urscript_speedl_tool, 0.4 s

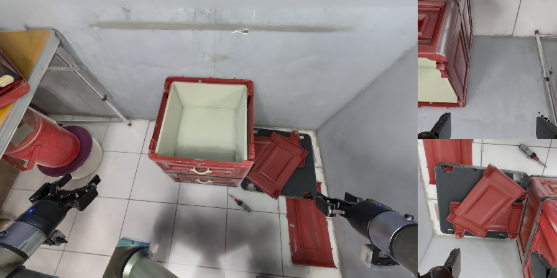R 326 536 58, 3 89 46, -100 1 5, 74. L -398 520 118, 9 55 83, -100 2 9, 88. Camera 1135, -4 91 41, 100 4 0

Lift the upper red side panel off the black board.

speedl(in_tool([-0.076, -0.019, 0.247, -0.16, 0.15, -0.33]), a=5) # right
rq_move(38) # right
speedl(in_tool([-0.027, -0.035, 0.020, 0.03, 0.22, 0.05]), a=5) # left
rq_move(0) # left
